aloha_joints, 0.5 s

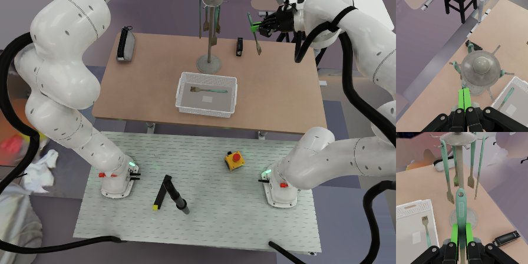R joints 59 -27 -46 -132 48 139 -85, 535 -206 327, 32 80 -50, 93 -38 -1, 13. L joints -33 0 5 -92 -12 127 23, 596 49 446, 43 -43 -80, -71 -70 0, 0. Camera -258 -5 980, 40 2 -91, 6 -100 0
[-0.572, -0.008, 0.084, -1.598, -0.205, 2.214, 0.407, 0.00, 1.024, -0.472, -0.796, -2.301, 0.835, 2.419, -1.490, 0.14]

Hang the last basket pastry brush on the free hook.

[-0.552, -0.211, 0.097, -1.835, -0.218, 2.220, 0.474, 0.31, 1.240, 0.150, -1.270, -1.767, 1.209, 1.704, -1.730, 0.00]
